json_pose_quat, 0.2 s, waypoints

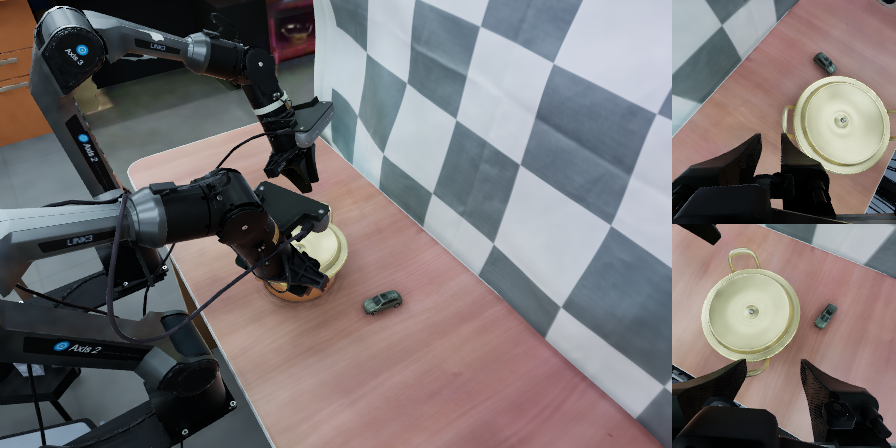R 178 -103 114, 36 21 -91, 45 -89 -3, 67. L 312 72 121, 23 -36 -91, -79 -61 4, 26. Camera -15 -541 645, 40 63 -67, 85 -53 0
{"right": {"position": [0.178, -0.103, 0.114], "rotation": [0.061, -0.952, -0.222, -0.203], "gripper": 0.067}, "left": {"position": [0.312, 0.072, 0.121], "rotation": [0.112, 0.878, -0.427, 0.187], "gripper": 0.026}}

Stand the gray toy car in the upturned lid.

{"right": {"position": [0.234, -0.140, 0.118], "rotation": [0.041, -0.985, -0.110, -0.129], "gripper": 0.068}, "left": {"position": [0.323, 0.135, 0.160], "rotation": [0.061, 0.902, -0.349, 0.246], "gripper": 0.027}}
